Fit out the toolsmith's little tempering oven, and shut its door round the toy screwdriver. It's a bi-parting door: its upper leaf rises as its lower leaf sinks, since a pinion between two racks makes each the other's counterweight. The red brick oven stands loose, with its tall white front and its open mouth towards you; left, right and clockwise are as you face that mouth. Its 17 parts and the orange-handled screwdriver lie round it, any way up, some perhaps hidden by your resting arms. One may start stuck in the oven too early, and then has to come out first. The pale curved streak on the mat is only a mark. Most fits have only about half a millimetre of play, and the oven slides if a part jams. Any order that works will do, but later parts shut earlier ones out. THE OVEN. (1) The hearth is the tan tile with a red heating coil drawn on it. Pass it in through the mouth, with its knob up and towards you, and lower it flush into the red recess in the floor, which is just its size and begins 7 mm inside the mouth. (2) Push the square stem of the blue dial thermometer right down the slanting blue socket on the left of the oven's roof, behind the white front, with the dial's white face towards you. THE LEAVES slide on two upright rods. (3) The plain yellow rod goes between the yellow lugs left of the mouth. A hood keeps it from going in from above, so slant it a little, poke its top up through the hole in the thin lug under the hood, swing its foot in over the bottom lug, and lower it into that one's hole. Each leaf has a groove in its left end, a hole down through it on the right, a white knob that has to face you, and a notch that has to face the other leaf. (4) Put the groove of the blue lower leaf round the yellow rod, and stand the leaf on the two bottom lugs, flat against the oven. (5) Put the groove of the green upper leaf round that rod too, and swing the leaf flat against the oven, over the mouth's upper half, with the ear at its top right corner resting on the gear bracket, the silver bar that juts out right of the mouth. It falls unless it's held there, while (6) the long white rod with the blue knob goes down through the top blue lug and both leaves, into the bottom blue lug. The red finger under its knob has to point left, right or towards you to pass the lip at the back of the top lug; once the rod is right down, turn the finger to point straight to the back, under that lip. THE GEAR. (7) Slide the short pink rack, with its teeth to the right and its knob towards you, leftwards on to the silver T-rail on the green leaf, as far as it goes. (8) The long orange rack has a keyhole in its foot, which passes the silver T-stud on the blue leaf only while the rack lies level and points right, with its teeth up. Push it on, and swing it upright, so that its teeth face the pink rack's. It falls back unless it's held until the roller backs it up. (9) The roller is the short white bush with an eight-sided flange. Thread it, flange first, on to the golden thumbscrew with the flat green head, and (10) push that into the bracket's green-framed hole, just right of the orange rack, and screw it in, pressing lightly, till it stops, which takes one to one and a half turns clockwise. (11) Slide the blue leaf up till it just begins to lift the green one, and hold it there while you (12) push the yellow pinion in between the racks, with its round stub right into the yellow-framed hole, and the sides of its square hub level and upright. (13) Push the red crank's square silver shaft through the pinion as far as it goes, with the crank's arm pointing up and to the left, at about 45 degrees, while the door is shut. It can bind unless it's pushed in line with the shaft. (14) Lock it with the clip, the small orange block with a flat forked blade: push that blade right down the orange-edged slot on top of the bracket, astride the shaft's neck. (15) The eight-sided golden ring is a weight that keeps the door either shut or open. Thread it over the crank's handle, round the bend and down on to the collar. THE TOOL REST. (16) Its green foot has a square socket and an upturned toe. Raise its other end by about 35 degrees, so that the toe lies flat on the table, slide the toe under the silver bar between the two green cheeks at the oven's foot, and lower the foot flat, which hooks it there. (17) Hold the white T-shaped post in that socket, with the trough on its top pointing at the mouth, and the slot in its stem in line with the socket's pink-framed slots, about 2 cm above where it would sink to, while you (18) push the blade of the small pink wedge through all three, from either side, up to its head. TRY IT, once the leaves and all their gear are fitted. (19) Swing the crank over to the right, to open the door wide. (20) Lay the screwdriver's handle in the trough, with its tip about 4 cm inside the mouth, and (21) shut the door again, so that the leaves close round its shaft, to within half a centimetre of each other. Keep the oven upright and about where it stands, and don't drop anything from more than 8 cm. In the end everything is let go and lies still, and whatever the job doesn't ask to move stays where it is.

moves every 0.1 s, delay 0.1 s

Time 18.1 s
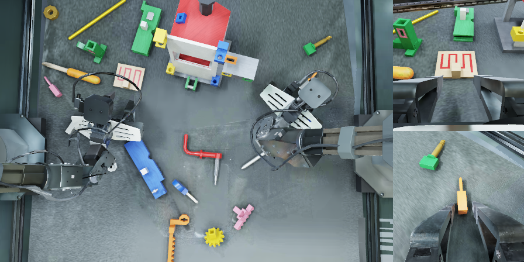C586 R565678292553552567578501437023 L452672284515552584402500518039

R502495497 L497496496
R500493496 L497495494
R499493496 L498495493
R497493496 L499495493
R497493497 L498495494
R497493498 L498496495
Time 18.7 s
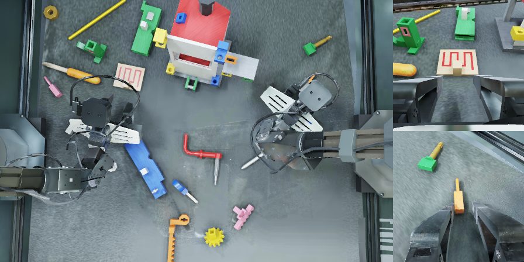C586 R565677291554551567578500437023 L452671282514552584401500517039

R498494498 L499497498
R497494498 L499498501
R497494497 L500499503
R496494497 L500500503
R496494498 L499501504
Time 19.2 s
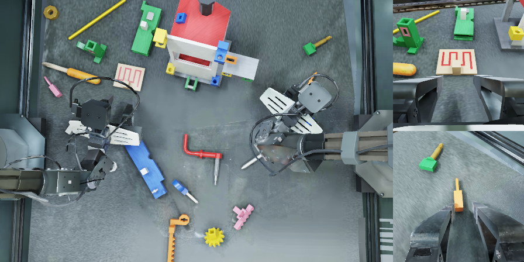C586 R565675290554551567578500437023 L452671281515552584402500518039

R497494498 L499502505
R497494498 L498502505
R496494497 L499502504
R497494497 L499502504
R496494498 L499503504
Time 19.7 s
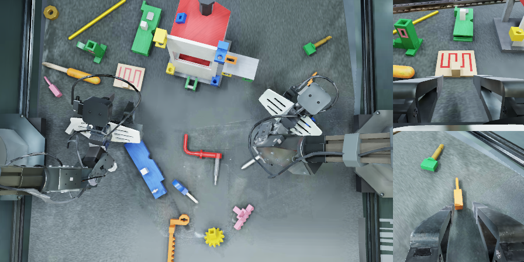C586 R564674289554551567578500437023 L452671283515552584402500518039

R497495499 L499502503
R498496499 L499501502
R499497499
R499497500
R499497500 L498500501
R499497500 L498500501
R499497500
R499497500
R499498500
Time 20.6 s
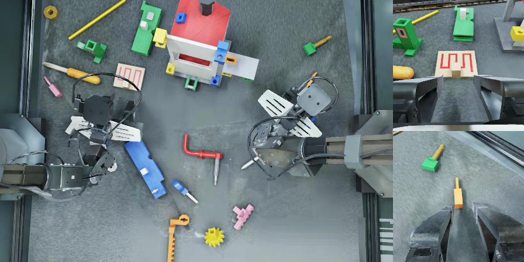C586 R563673288554551567578500437023 L452672283515552584402499518039

hold
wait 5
L500502503
L501504506
L501504508
L502505507
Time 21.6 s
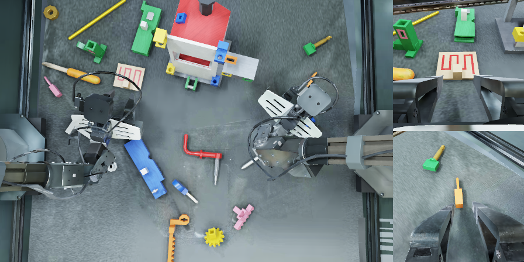C586 R563672288554551567578500437023 L452673285515551585402499518039

L502504506
L503504505
L503503503
L503502503
L503502502
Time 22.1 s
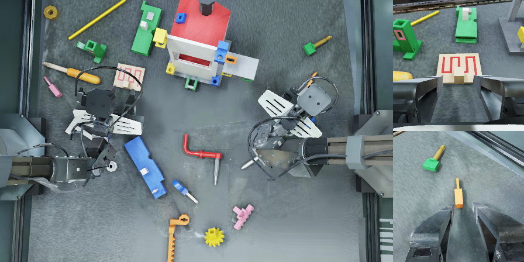C586 R563672288554551567578500437023 L452674288515551585402498518039

L503502503
L503502504
L503503503
L503503504
L504501502
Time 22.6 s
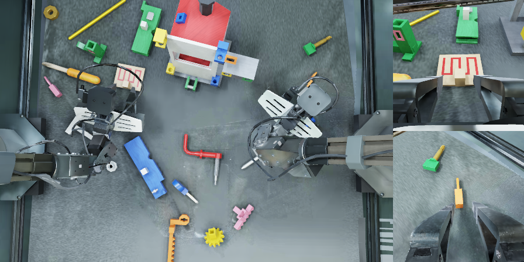C586 R563672288554551567578500437023 L452675289514551585402498518039

L504501502
L504502503
L504502503
L504502503
L505502503
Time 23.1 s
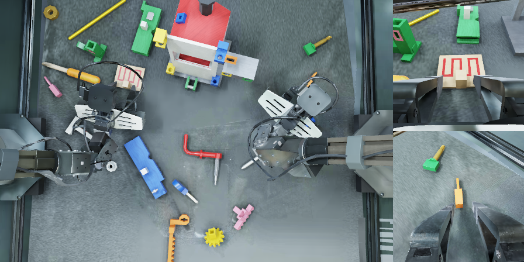C586 R563672288554551567578500437023 L452676291514551585402497518039

L505501503
L505501501
L505500500
L504501500
L504500500
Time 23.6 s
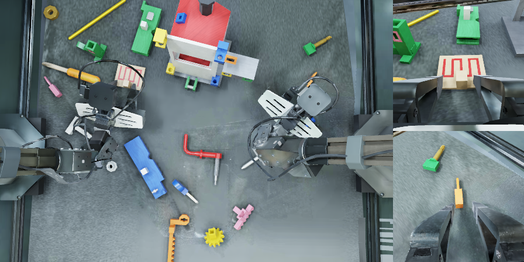C586 R563672288554551567578500437023 L452677292515551585402498518039

L504500500
L504500500
L505500499
L504500500
L504500499
L504500499
L504500499
L503500500
L504500499
L503500499
L504500499
L503500499
L503500499
L503500499
L502500499
L503500499
L502500499
L503500499
L502500499
L502500499
L502500499
L502500499500500500462
L502500499500500500461
L502500499500500499476
L503500499500501499487
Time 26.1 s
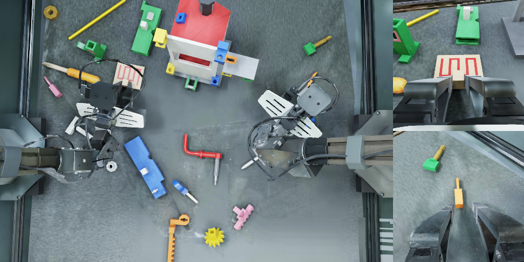C586 R563672288554551567578500437023 L452677292514551585402498518014

L502500499500500500487
L501501499500500500487
hold
hold
hold
hold
hold
hold
L502500498
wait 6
R490495499503491497506 L501490499
R479491497507483495506 L501480499
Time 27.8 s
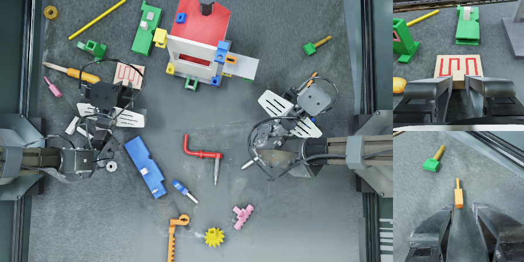C586 R562672288553551568579500438024 L452677292514551585401498517014

R469488494513471491512 L506467498
R463487493516464488509 L510459496501501499490
R462486493519459486513 L529460486503502498490
R465486494520458485509 L545464477503503497490
R465486494520458485514 L555469467504503497490
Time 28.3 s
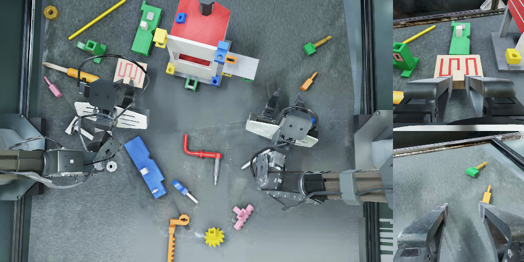C586 R549666285519527594598497481041 L458664289515550585402497519013

R465486493520458485510 L558473462504503497490
R465487493521458485513 L557473461504503498490
R464487492521457484508 L556471462503503498490
R464487491520457485505 L545475484503502498490
R463488490519458485500 L536479506502501498490
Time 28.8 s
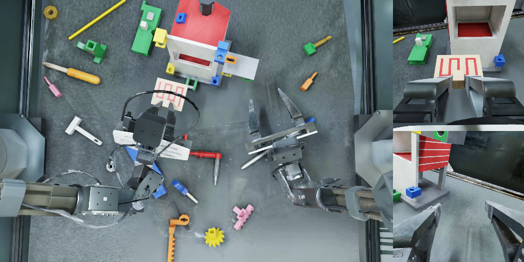C586 R533659281459498591588473539059 L483654274520546586403498524013

R465489492517464486500 L523486521
R467490493515469488500 L515490527
R480493496509481493500 L509492518
R492496499503492498500 L505492509
L504492503
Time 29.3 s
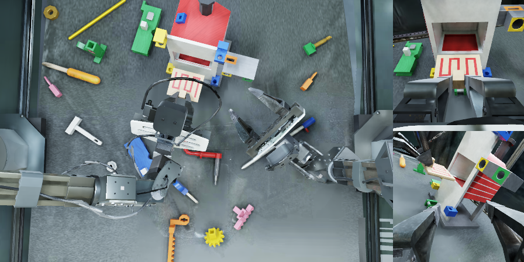C586 R519654278422491562557449564059 L490652280520546587403498523013

L504492501
R502500502 L504492501
R502501502 L504492501
R501500502 L504492501
R502500502 L504492501
R502501502 L504492501
L503493501
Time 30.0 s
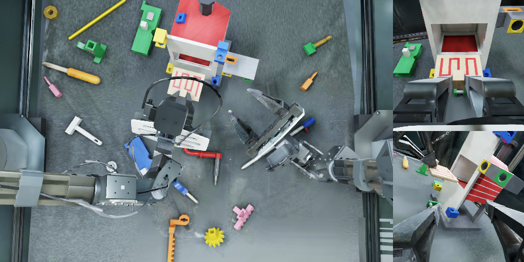C586 R519654277421491561556448565059 L490652281520545587403498524013

L502493501
R502500502 L502494501
R502501502 L502493501
L502493501
L502494501
L502493501
L502493501
L502495501
L501495501
L501496501
L500496501
L501496500
L500496501
L501496501
L500496501
L500496503
L501496504
L501496505
L502496506501500499490
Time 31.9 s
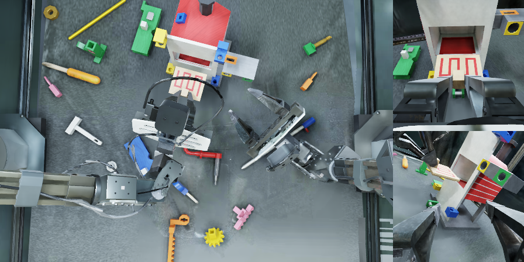C586 R519654277421491561556448565059 L491651281521545587403498525013

L502496506
L501498506
L501499506
L502498506
L501499507
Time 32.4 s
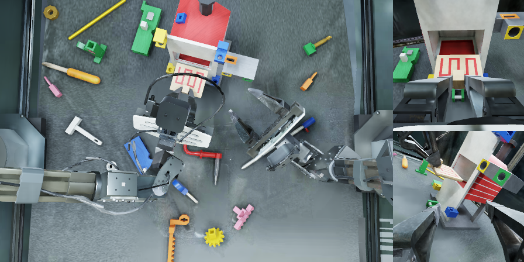C586 R519654277421491561556448565059 L491650283522544587403498525013

L501499506501499499490
L501499506
L502500506
L501500507
L501502506
